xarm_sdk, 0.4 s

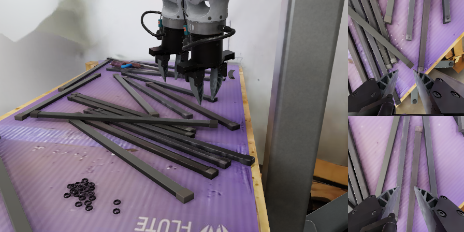R 309 -173 75, 10 -16 -98, -70 -71 4, 34. L 185 33 83, -1 -13 -99, -71 -70 10, 35. Camera 138 737 314, 16 -92 -36, -98 -18 0
right.set_servo_cartesian([309.5, -172.6, 75.3, 177.8, -10.5, -43.9])
right.set_gripper_position(349)
left.set_servo_cartesian([185.2, 33.3, 82.7, 174.1, -4.7, -44.9])
left.set_gripper_position(358)

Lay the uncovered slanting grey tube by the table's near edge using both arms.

right.set_servo_cartesian([302.6, -203.0, 58.5, 177.0, -10.1, -48.3])
right.set_gripper_position(358)
left.set_servo_cartesian([172.5, -48.0, 59.0, 174.0, -5.0, -48.2])
left.set_gripper_position(365)
